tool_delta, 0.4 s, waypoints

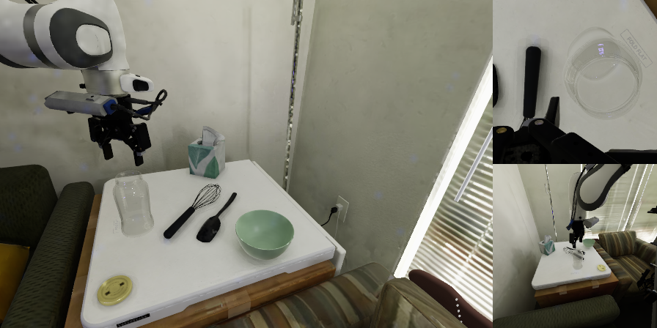R -288 272 536, 0 100 -1, -95 0 31, 88. Camera 484, 2 44 90, 100 -4 0

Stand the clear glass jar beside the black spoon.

R494500550500499499501
